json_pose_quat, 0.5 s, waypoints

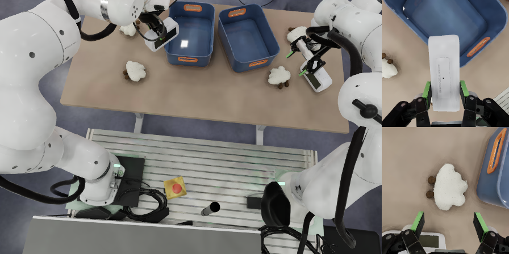R 481 -348 67, -18 39 -90, 80 59 9, 82. L 485 211 192, 16 -13 -98, -66 -75 0, 47. Camera -145 28 987, 32 2 -95, 10 -99 1
{"right": {"position": [0.481, -0.348, 0.067], "rotation": [0.174, -0.433, -0.874, -0.137], "gripper": 0.082}, "left": {"position": [0.485, 0.211, 0.192], "rotation": [0.034, 0.931, -0.351, 0.097], "gripper": 0.047}}

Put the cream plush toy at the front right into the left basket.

{"right": {"position": [0.476, -0.330, 0.026]}, "left": {"position": [0.420, 0.163, 0.182], "rotation": [0.059, 0.819, -0.564, 0.088], "gripper": 0.007}}
